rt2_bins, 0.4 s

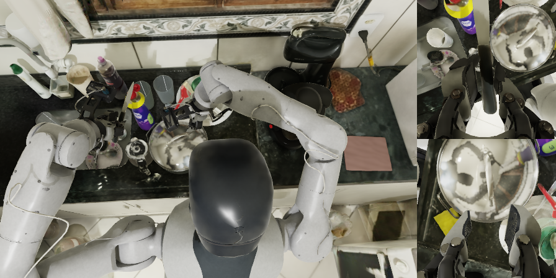R 373 97 261, -11 43 -90, 94 34 5, 43. L 335 287 383, 56 -21 -80, -35 -94 0, 16. Camera 1 28 1105, 35 -1 -94, -4 -100 -1

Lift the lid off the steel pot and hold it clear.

0 126 138 112 127 124 135 162 128 128 128 128 128 128 255
